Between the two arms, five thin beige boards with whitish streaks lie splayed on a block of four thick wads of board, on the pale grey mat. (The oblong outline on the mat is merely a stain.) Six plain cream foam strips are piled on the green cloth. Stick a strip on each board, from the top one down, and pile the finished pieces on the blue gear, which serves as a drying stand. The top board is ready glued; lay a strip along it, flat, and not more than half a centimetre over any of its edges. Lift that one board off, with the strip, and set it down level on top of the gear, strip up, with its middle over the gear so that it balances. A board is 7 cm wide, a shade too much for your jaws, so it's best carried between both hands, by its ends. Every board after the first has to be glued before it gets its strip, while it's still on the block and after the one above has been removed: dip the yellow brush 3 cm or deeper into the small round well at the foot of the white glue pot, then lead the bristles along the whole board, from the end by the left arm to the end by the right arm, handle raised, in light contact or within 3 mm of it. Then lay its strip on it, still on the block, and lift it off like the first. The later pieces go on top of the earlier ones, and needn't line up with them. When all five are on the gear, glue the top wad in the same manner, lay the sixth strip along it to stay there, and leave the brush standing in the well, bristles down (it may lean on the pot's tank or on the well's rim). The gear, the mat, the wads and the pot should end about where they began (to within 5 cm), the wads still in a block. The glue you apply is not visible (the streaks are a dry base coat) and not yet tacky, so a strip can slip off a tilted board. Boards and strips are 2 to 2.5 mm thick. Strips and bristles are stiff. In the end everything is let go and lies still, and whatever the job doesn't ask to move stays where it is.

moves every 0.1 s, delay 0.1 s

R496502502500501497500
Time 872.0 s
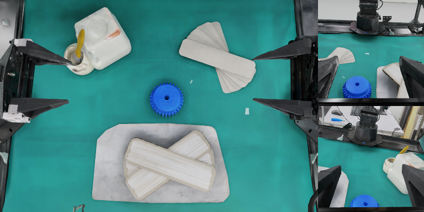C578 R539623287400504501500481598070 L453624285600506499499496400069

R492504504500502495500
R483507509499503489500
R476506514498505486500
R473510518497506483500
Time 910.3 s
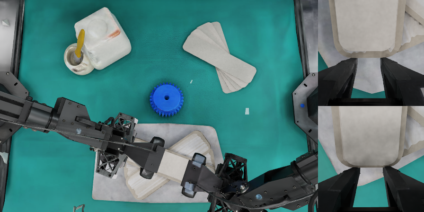C578 R532687236489599508533496594025 L472688258510599495466499406025

R488486506498501504500 L509490497499500496500
R488488506499501504500 L509492497499500496500
R487488507499502505500 L510492497499500496500
R487488506499502505500 L509492497499500496500
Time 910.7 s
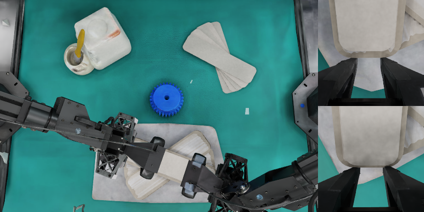C578 R532687236489599508533496594025 L472688258510599495466499406025

R487488506498502505500 L509493497499499496500
R487488506498502505500 L509492497499500496500
R487488506499502505500 L509493497499500496500
R487489507499502504500 L509493497499500496500
R487489506499502504500 L510492498499500496500
R487486507499502505500 L509490497499500496500
R487484506498502505500 L509488497499500496500
R488482511498501504500 L509485501499499496500
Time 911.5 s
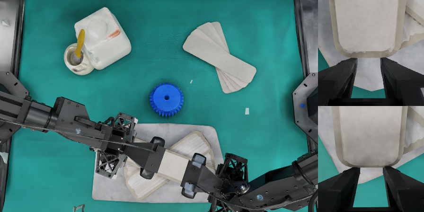C578 R532686236489599508533497594025 L472687258510599495466499406025

R488481516499500504500 L508484503499498496500
R488483529499498504500 L507486512499495496500
R489487541499496504500 L506490520499493496500
R489491553499495504500 L505493527499491497500
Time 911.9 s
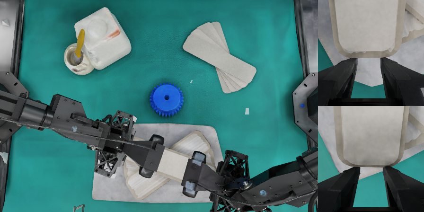C578 R532683240489599506527497596025 L472684260511599495468499405025

R489493557499496504500 L504495530499490497500
R489492549499497505500 L504494525499491496500
R489492548499497505500 L505494525500491496500
R490492548499495505500 L505495525500491496500
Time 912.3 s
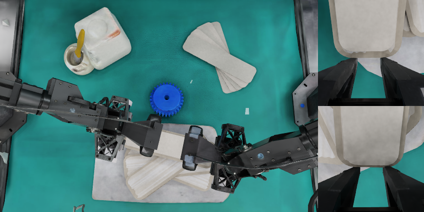C578 R532683255489599505519498598025 L470684269510599496478499402025

R490493544499495505500 L506495524500491495500
R491493544499496505500 L506495525500492495500
R491493544499495506500 L507495527500492495500
R491492540499495506500 L507494525500492495500
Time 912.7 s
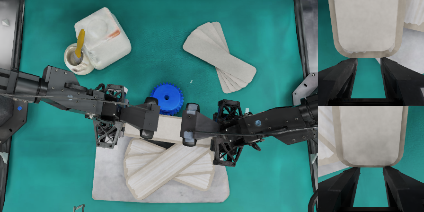C578 R532683270489599503510498599025 L469684277510599498488499401025

R490492540499495506500 L507495526500492495500
R491492541499494505500 L507495527500491496500
R491493536498495505500 L507496525500492496500
R491494532499495506500 L507496523500493495500
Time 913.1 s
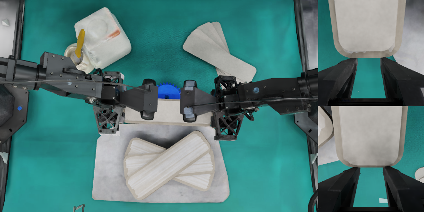C578 R532683284490599501502499600025 L469684285511599499498499400025

R491494526499496506500 L507497520500494495500
R491494520499497506500 L507498516500495496500
R492500512499498505500 L507502512500497496500
R492504506499499505500 L506506508500498497500
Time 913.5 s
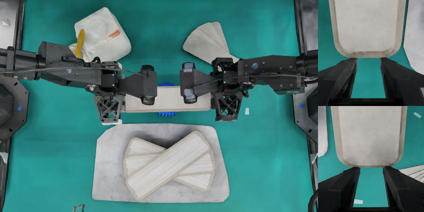C578 R532683293489599500497500600025 L468684290512599499503499400025

R492505502499499505500 L507506506501498497500
R493507500499500504500 L507507504501499497500
R492507498499500504500 L507509503
R492507496499500504500 L507509503
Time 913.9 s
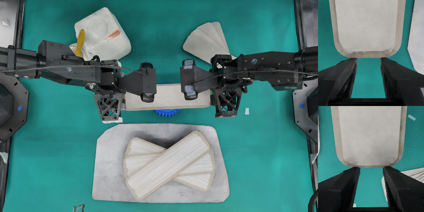C578 R532686294488599500496500600025 L468686291513599499504499400025

R493508497499501504500 L507509503
R492504496499500504500 L507506503
R493504496499500504500 L507505503
R492504496499500504500 L507506503
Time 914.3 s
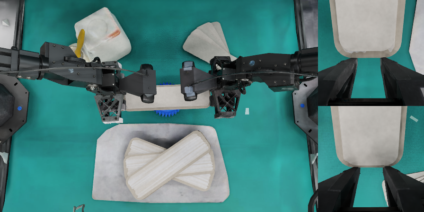C578 R532688294487599500496500600025 L468688291513599500504499400025

R492502497499501504500 L507505503
R492500497500501504500 L506503503
R493499496500500504500 L507502503
R492498496499500504500 L507502503
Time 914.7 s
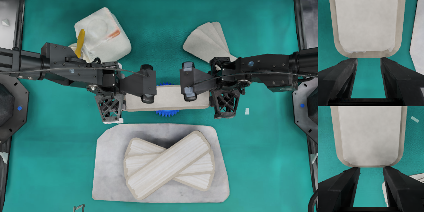C578 R532689294487599500496500600025 L468688291513599500504499400025

R492498496499500504500 L507502503
R492498496499501503500 L507502503
R492498497499501503500 L507502503
R492498496499501504500 L507502503
R492497496500500504500 L506502503
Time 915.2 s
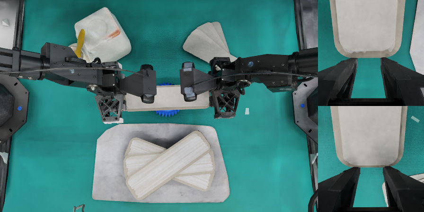C578 R532689294488599500496500600025 L469688291513599500504499400025

R492497497500500504500 L506502503
R493497496499500504500 L506504503
R492497496499501504500 L506505503
R493497496499501504500 L506506503
R493497497499500504500 L505507503
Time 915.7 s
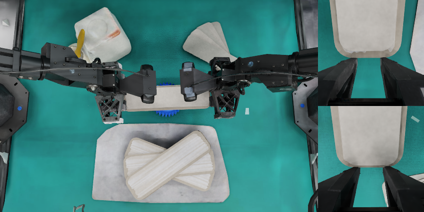C578 R532690294488599500496500600025 L469689291513599500504499400025

R499497498499500504500 L500505502
R505498498499501504500 L495503502
R510497499500501504500 L488502501
R516498499 L482501500
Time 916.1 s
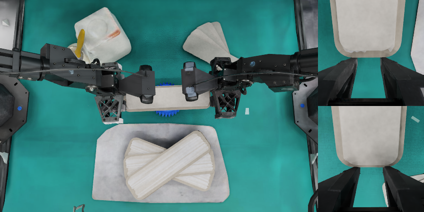C578 R532689294484599499496500600025 L468689291516599500504499400025

R518500500500500501540 L482502500500499501525
R515500502499501500540 L485502500500499501525
R515494511499505499531 L483493503500497498514
R515488519499509498512 L479485506500494495500
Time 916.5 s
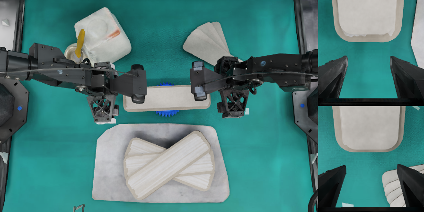C578 R537688295484599500496500600067 L464687291518598500505499400049

R511486528499512496500 L474479512501492493500
R506485531499514496500 L470479516501491492500
R500483534499515496500 L468479518501490492500
R499488522500510498500 L477489513501492496500
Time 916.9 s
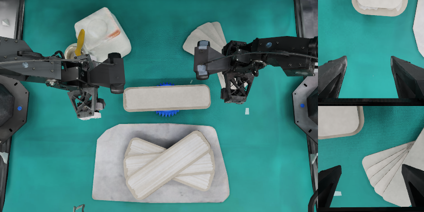C578 R540683306490599501511500599070 L455677294530595503514499401049

R493492522499510498500 L478492515501493496500
R488494525499511497500 L473491519502493496500
R485493532498514496500 L469486525502490494500
R490496523499511497500 L477493518501493497500
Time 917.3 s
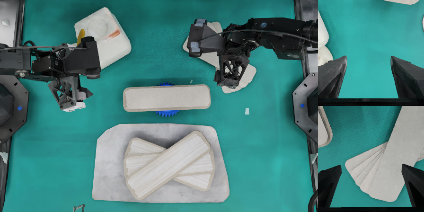C578 R536680315493600502524500597070 L448671300538592508523499403049

R487498522499510498500 L480495521502493496500
R483500525498512497500 L479494526502492495500
R479499530498514497500 L478491532502490493500
R486499523499510498500 L483498523501492497500
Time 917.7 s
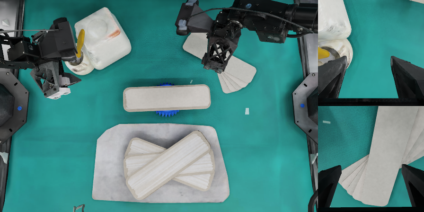C578 R531680325498600501537500593070 L442665308546588515531500405049

R489500516499508499500 L491500522501493498500
R490501512499507499500 L496502521501495498500
R491501512499507499500 L496502524500494497500
R493501512499506499500 L496503522500494498500
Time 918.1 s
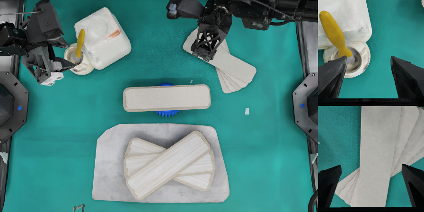C578 R528680330500600500545500590070 L440662317551584520537500407049

R493501509499505499500 L497504517499494499500
R494500507499504500500 L498505513499496499500
R496499504499503500500 L499506511499497500500
R497499502 L500507510499497500500
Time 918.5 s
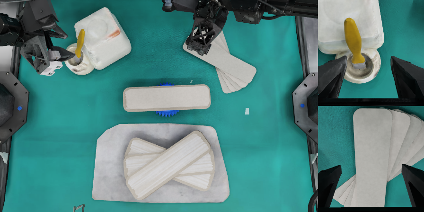C578 R526681333501600500547500588070 L440661321553581523541499409049

R497499501 L501507510
R497500501 L502507510499497501500
R497499501 L502506510499497501500
R498499501 L502505508
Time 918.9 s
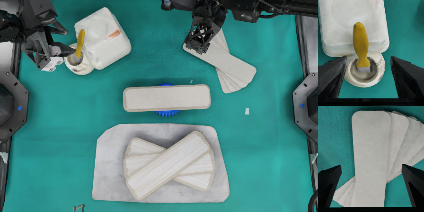C578 R526681333502600500547500588070 L441661323554581524542499409049

L501505506
L501505505
R498498499 L501505504
R498499499 L501505504
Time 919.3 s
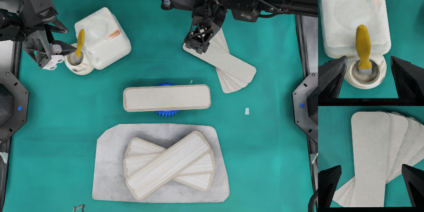C578 R526681334502600500548500588070 L441661323554580525543499410049

R499498500 L501505504
L501504503
L500503501
hold
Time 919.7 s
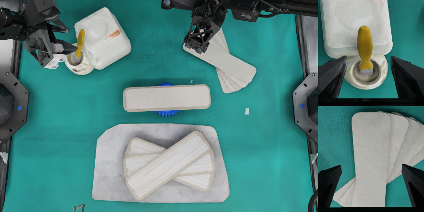C578 R526681333501600499548500588070 L441662324553581524543499410049

hold
hold
R502504498 L502502502501498500500
R504509497 L504505505502497500500
R510521493 L508510506504496500491
